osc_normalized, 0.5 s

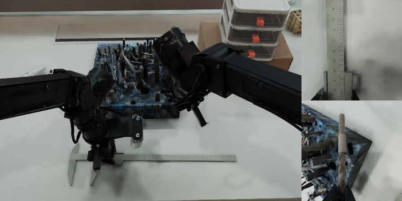R 396 -78 154, 58 4 -81, -73 -40 -55, 9. L 325 80 14, -3 -29 -96, -100 5 1, 29. Camera -124 13 718, 66 -4 -75, -5 -100 1

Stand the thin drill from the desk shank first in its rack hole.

[0.053, 0.133, 0.174, 0.411, 0.173, -0.368, 1.00, 0.000, 0.000, 0.000, 0.000, 0.000, 0.000, 0.58]
